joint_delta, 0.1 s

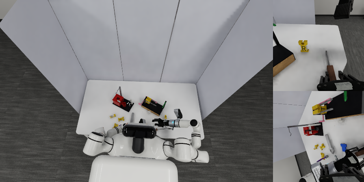R joints -4 100 -87 -92 90 84 20, 251 -131 207, 16 81 -57, -34 -50 -80, 46. L joints -24 -126 140 50 -99 -22 94, 235 -128 32, 16 -78 -61, -98 -21 1, 33. Camera -151 -2 1458, 48 3 -88, 7 -100 0

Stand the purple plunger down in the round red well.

R500500500500500500500499 L478616595649625538245499
